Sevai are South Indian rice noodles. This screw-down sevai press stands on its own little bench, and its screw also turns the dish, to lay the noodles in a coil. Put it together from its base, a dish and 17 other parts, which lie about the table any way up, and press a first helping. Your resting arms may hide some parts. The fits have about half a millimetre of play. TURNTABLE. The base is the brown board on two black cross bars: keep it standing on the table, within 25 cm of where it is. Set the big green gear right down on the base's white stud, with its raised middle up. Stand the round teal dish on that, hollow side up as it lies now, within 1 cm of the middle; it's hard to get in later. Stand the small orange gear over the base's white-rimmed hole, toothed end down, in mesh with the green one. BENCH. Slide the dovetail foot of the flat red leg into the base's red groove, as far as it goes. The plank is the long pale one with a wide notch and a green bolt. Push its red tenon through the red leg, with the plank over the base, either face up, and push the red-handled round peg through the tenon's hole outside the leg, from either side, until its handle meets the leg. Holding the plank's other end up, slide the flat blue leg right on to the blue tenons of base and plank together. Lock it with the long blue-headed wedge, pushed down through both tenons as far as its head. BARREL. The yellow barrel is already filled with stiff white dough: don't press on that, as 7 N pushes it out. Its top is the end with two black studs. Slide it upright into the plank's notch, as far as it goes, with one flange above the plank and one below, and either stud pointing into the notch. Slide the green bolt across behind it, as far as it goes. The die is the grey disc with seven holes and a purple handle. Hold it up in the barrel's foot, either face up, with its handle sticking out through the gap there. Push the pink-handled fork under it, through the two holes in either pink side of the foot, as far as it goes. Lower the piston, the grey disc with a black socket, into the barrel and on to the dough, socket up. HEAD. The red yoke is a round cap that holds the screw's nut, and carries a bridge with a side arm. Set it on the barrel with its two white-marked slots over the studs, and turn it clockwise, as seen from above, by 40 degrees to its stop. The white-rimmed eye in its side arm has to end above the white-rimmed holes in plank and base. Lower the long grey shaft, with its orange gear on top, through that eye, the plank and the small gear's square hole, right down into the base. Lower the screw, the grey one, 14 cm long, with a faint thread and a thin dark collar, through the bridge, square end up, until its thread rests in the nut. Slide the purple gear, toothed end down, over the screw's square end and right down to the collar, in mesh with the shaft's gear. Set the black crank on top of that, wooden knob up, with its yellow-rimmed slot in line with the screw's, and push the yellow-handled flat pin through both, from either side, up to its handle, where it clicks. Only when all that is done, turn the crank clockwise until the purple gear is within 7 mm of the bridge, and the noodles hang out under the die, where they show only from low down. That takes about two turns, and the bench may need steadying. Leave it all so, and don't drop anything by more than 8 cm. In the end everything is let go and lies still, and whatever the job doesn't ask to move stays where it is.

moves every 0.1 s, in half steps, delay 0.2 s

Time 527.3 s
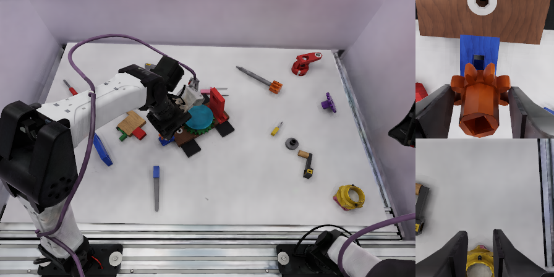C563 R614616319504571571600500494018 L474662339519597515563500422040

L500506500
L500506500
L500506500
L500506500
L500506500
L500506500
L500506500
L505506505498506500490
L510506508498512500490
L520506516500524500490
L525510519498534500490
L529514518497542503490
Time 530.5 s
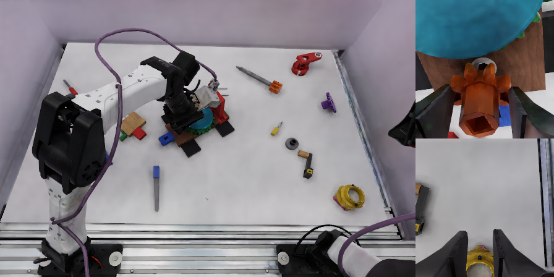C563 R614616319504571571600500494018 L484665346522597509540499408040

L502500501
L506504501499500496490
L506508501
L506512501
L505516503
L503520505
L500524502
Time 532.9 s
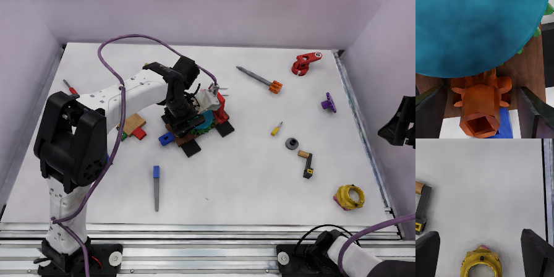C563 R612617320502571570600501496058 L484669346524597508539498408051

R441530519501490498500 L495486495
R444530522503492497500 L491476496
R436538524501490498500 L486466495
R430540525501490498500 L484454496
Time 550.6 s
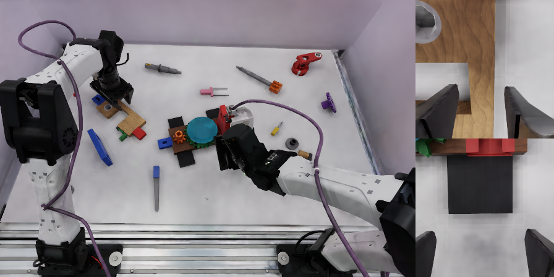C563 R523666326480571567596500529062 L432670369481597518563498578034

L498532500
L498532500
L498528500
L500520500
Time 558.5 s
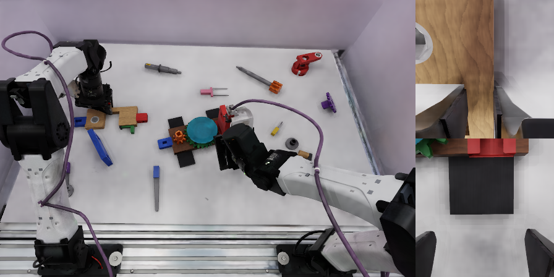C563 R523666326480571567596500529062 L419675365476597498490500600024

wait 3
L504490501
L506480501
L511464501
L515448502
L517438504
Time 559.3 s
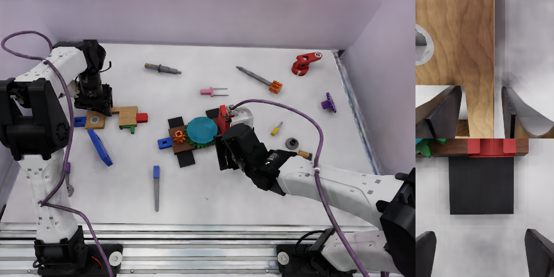C563 R523666326480571567596500529062 L419675365476597498490500599030

L518436500
L517454494
L516470490
L516482490
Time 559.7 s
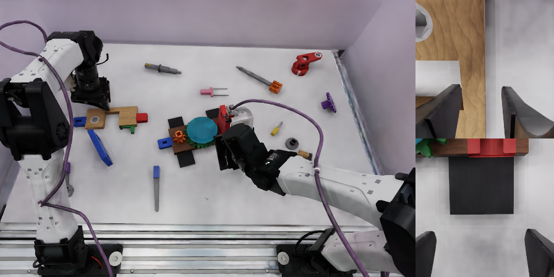C563 R523666326480571567596500529062 L419668367476597499489498599030

L515484494
L514484499
L515484501
L513484501
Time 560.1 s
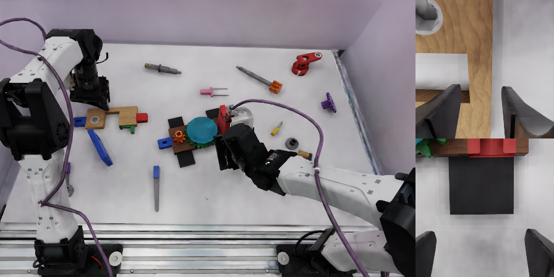C563 R523666326480571567596500529062 L419667366476597497488500599030

L509488502
L502490501
L498492500
L499492502
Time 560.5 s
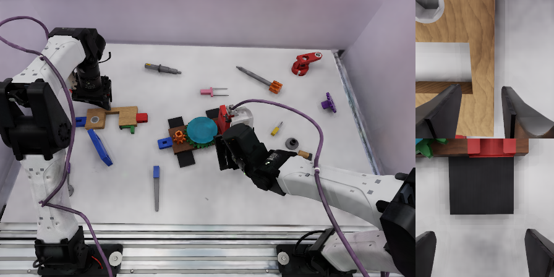C563 R523666326479571567596500529062 L421666365476597497490501599030

L499494502
L499494502
L498494500
L498494500
L499494502
L498494500
L498494500
L498496500
L500496500
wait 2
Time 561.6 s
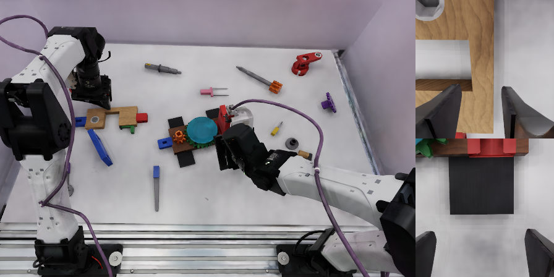C563 R523666326479571567596500529062 L421665366476597498490500599030

L500506500
L500506500
R514490499500502500500 L501500498497506497500
R529480499498504500500 L503494495497512495500
R553464499498508500500 L506488490494524493500
R575458496495512497500 L510482489491532490500
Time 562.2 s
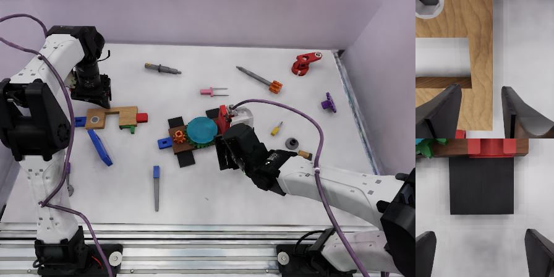C563 R523665326479571568596501529062 L421664366476597498490499600030

R572472491492510494500 L510480489491532490500
R574480484489508490500 L510474489491536490500
R575482479485508489500 L507478486491538488500
R582478482485508491500 L506482482489540488500
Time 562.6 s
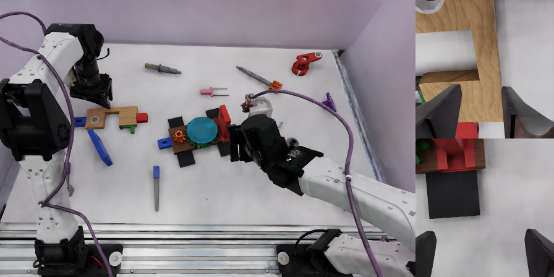C563 R531655328481567572597504522062 L422662365479598499501501600030

R584466483488510493500 L506482482489542488500
R584464481490508492500 L504482483491542488500
R580468480488508493500 L504482484491542488500
R579470478486508493500 L504482484490542486500
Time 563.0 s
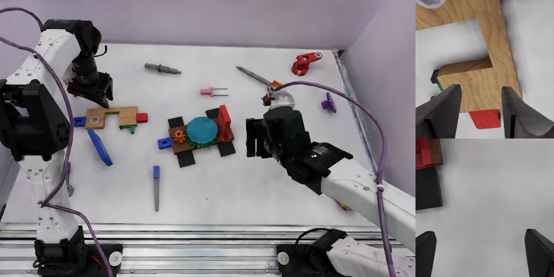C563 R543648328487568572599503515062 L423660363482598498517505598030

R580470480486508493500 L502478485492544485500
R577472479486506493500 L503482487492542485500
R575472479486506493500 L504490484490544486500
R573470478486506495500 L503488489493544487500
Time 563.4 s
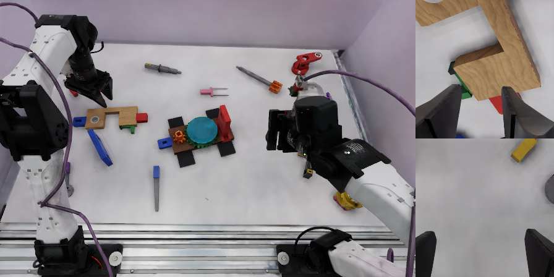C563 R555639329493567574600503507062 L424657362487599499534506594030

R571472478486504495500 L504492491495544487500
R571470478487504497500 L502498493495546487500
R571468478487504497500 L501500496497546486500
R559474481487502497500 L500498500499544488500
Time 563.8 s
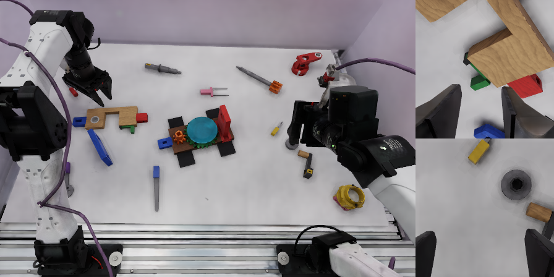C563 R568631328499567574600502499062 L424654361491600500550505586030

R551478481489502499500 L499498502501548487500
R545484483489500499500 L499498506501552487500
R529496483487498499500 L498496509502558485500
R513504486487496499500 L496498509504560484500
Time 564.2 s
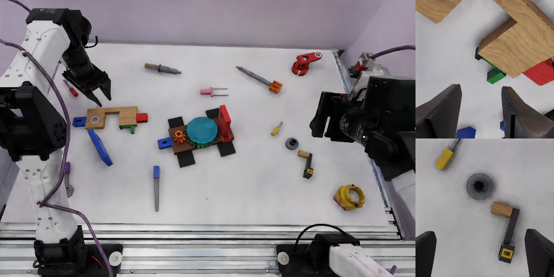C563 R579624328505567574600501492062 L424652360495600501566503575030

R497514488488492501500 L495508505501562485500
R493520489488494501500 L496516501499564486500
R494520491490494500500 L497516505501564487500
R494520493490496502500 L498520507503566487500
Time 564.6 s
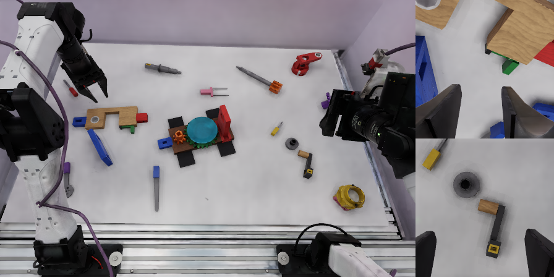C563 R583621327506568573600500491062 L423648361500600506582497557030

R497518495492496502500 L497524505501564487500
R497516497492498502500 L496524507503564487500
R498512499 L494524510505564486500
R500506498 L495524512505566486500
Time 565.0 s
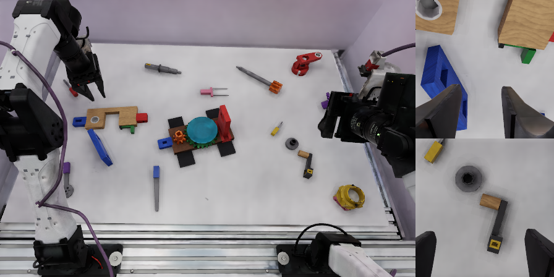C563 R582623326504570572600501493062 L422647361505600508594492533030

L495524512507566486500
L497526513507566486500
L498530509507564486500
L499532511507564486500
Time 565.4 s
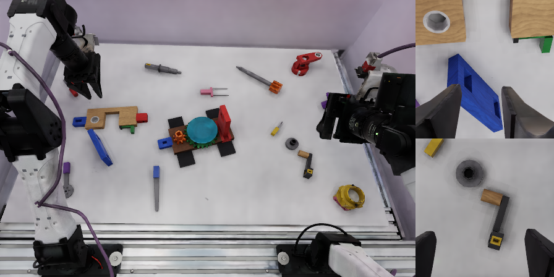C563 R582624326504571570600501494062 L420646361511599509599488506030

L500532508507564486500
L500534508506566484500
L501536506506566484500
L503536505506566484500
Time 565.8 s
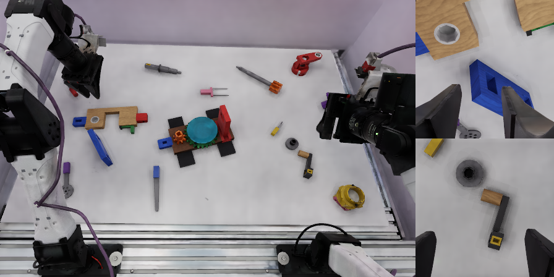C563 R582624326504571570600501494062 L419646361516598509597486479030

L505540503506564482500
L506540501506564482500
L508542498506564482500
L508540500508564482500
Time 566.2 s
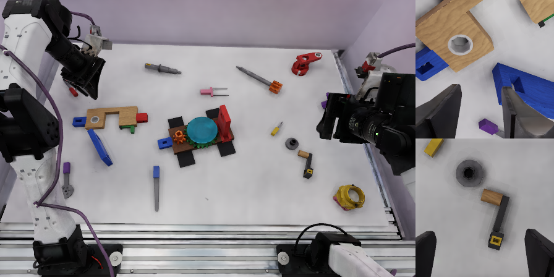C563 R582624326504571570600501494062 L418647362522597509587484453030

L511536501511564479500
L511532503513564478500
L514530505515562478500
L515528509519562477500
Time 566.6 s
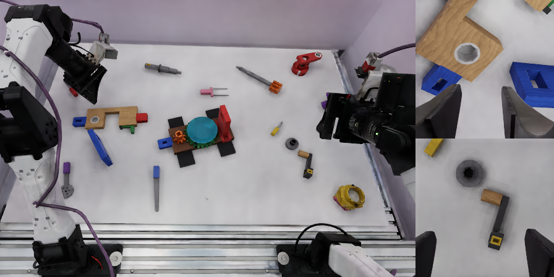C563 R582624326504571570600501494062 L418651361528596504570482431030

L515526513521560478500
L517524518525560477500
L516522525530558478500
L517520529534558477500
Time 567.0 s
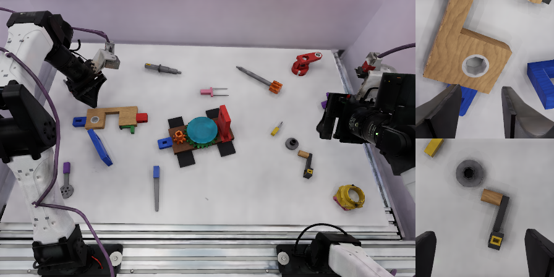C563 R582624326504571570600501494062 L418654360535594500548482414030

L519522528534556477500
L522522530535554477500
L525520527528540481500
L528516522523528484500
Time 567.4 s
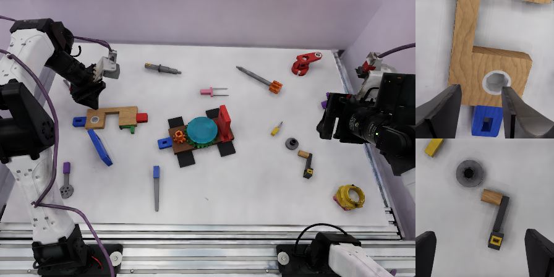C563 R582624326504571570600501494062 L418659362540591500525489404030

L528512520517516485500
L529510516513510486500
L528508514509508487500
L528510512507506488500
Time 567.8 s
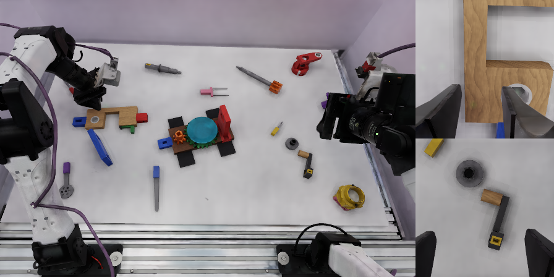C563 R582624326504571570600501494062 L419663364543590502514496401030

L530512511507506488500
L531510507505506488500
L530504505505506488500
L529498507505506488500
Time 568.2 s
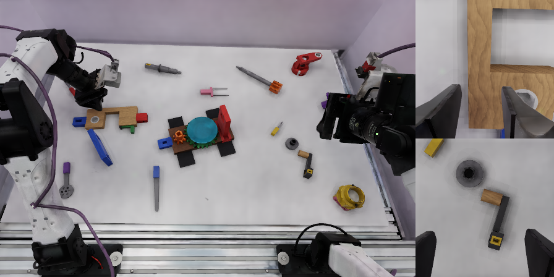C563 R582624326504571570600501494062 L419665365543590503514497401030

L528496505505506488500
L526496506505506486500
L528496503503506487500
L524496504503506489500
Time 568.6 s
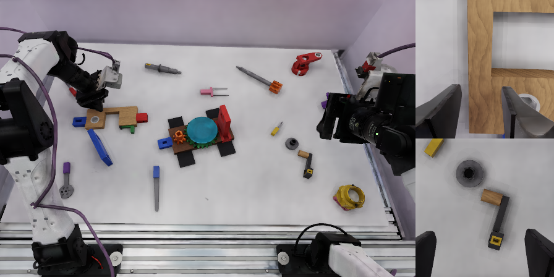C563 R582624326504571570600501494062 L419666365543590504513498401030

L519496502502504491500
L511498501
hold
hold
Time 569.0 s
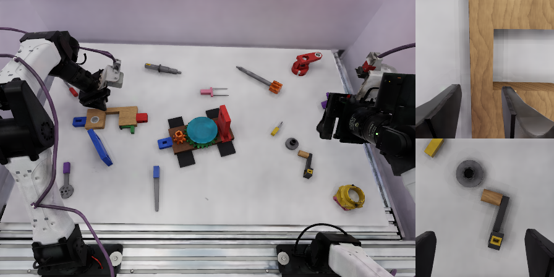C563 R582624326504571570600501494062 L423665366548588504511499401030

hold
L496502499
L496502501
L496502501
L496502501
L496502501
L496502501
L496502501
L502510501
L511520501500502502500
L518530500
L522536499
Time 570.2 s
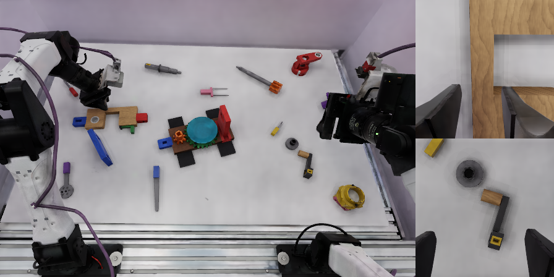C563 R582624326504571570600501494062 L423665366549587505511499401030

L525532500
L519524502
L515522501
L512522499
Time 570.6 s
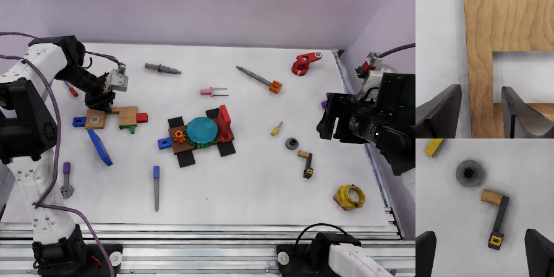C563 R582624326504571570600501494062 L426669366549587504508500400030

L512522499
L514524499
L516526496
L511522495
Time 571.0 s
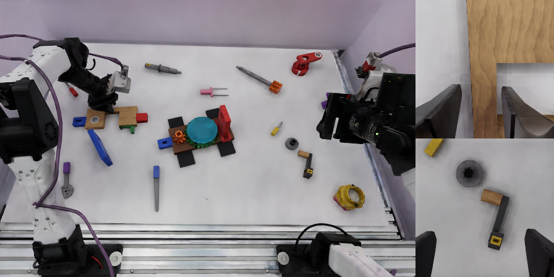C563 R582624326504571570600501494062 L427671367549587505508501400030

L507518494494498501500
L505516495494498501500
L504514493494498501500
L504514493494498501500
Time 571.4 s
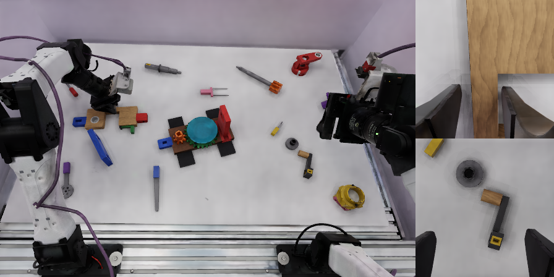C563 R582624326504571570600501494062 L428672367549587505508502400030

L504514493494498501500
L504514493494498501500
L502514493
L501514494
L497512497
L497510497
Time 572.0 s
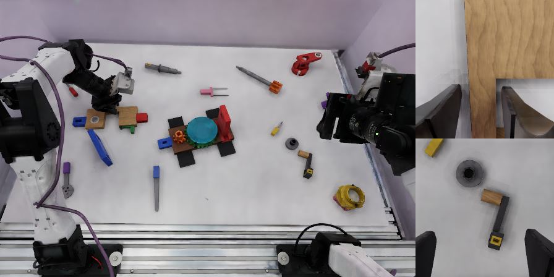C563 R582624326504571570600501494062 L429672367549587505509501400030

L498510499
L498510499
L498508499
L500506498
